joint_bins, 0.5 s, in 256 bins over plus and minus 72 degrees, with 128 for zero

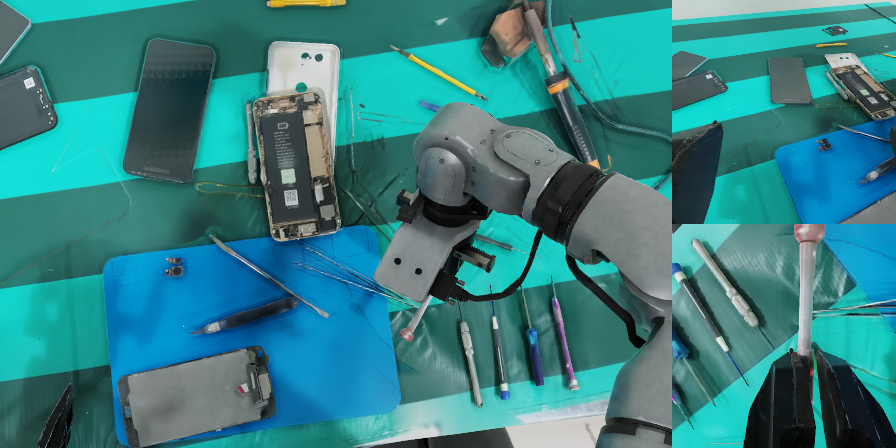R joints -79 -41 84 21 19 -13 86, 215 -90 58, -51 7 -86, 56 78 -27, 8. L joints 16 19 74 -40 -23 47 -80, 167 273 180, 88 -40 -24, -40 -92 7, 80. Camera 148 17 859, 16 -2 -99, -14 -99 0

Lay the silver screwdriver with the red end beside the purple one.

139 97 134 130 107 53 118 0 128 128 128 128 128 128 128 255
